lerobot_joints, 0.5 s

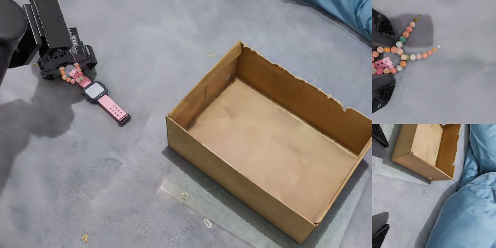R joints 20 -16 -18 -161 -50 81 -20, 373 -216 203, 80 15 -58, 18 -98 -1, 82. L joints -41 25 8 -53 71 55 61, 548 482 16, 22 26 -94, 78 -63 1, 42. Camera 172 -36 840, 41 25 -88, 51 -86 0
{"right_j1.pos": 19.9, "right_j2.pos": -16.1, "right_j3.pos": -17.6, "right_j4.pos": -160.8, "right_j5.pos": -49.8, "right_j6.pos": 80.5, "right_j7.pos": -20.5, "right_grip.pos": 100, "left_j1.pos": -40.8, "left_j2.pos": 24.9, "left_j3.pos": 8.0, "left_j4.pos": -52.6, "left_j5.pos": 70.8, "left_j6.pos": 55.0, "left_j7.pos": 61.3, "left_grip.pos": 50}

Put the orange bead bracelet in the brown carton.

{"right_j1.pos": 19.9, "right_j2.pos": -16.1, "right_j3.pos": -17.6, "right_j4.pos": -160.8, "right_j5.pos": -49.8, "right_j6.pos": 80.5, "right_j7.pos": -20.5, "right_grip.pos": 100, "left_j1.pos": -40.2, "left_j2.pos": 24.6, "left_j3.pos": 11.4, "left_j4.pos": -58.2, "left_j5.pos": 75.2, "left_j6.pos": 58.7, "left_j7.pos": 68.8, "left_grip.pos": 34}
